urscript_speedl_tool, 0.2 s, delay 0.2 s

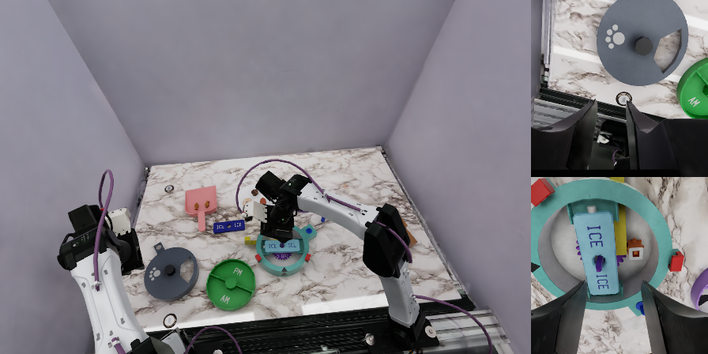R 34 774 421, -28 96 2, 2 -2 100, 56. L -369 678 272, -16 91 39, 93 0 37, 29. Camera 882, -2 76 65, 100 2 0

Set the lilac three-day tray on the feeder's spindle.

speedl(in_tool([-0.004, 0.272, -0.006, -0.50, 0.31, 1.16]), a=5) # right
rq_move(117) # right
speedl(in_tool([0.000, 0.000, 0.000, 0.00, 0.00, 0.00]), a=5) # left
rq_move(182) # left
